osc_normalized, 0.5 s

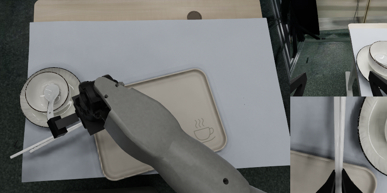R 472 -10 60, -12 26 -96, 91 42 0, 8. L 444 254 147, 93 -1 -36, -1 -100 -1, 89. Camera 392 -118 701, 21 -7 -98, -6 -100 6

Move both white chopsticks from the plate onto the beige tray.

[0.055, -0.034, 0.005, 0.005, -0.010, 0.585, 1.00, 0.000, 0.000, 0.000, 0.000, 0.000, 0.000, -0.98]
